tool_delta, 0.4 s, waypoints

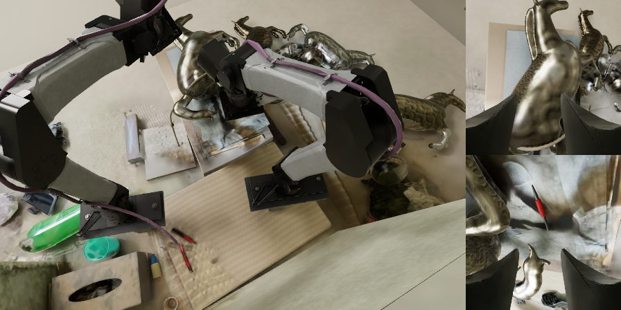R -5 613 393, 11 94 32, 23 29 -93, 45. L -176 499 548, -11 54 84, 84 -40 37, 47. Camera 946, 0 93 38, 100 0 0

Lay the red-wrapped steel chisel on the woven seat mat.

R494503502498499496501 L538425454509504496501
